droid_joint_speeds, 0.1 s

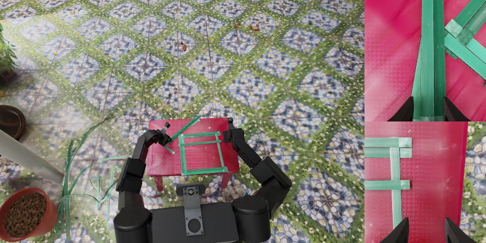R joints -34 38 39 -94 -44 -32 80, 490 -284 99, 35 0 -94, -1 -100 0, 33. L joints 41 -13 -30 51 36 -38 -54, 564 81 22, 27 -54 -80, -77 -62 17, 26. Camera -86 28 1245, 53 -3 -85, -9 -100 -2

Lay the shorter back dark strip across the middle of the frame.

[0.00, 0.00, 0.00, 0.00, 0.00, 0.00, 0.00, 0.66, -0.03, -0.01, 0.02, 0.01, 0.02, 0.00, 0.07, 0.76]
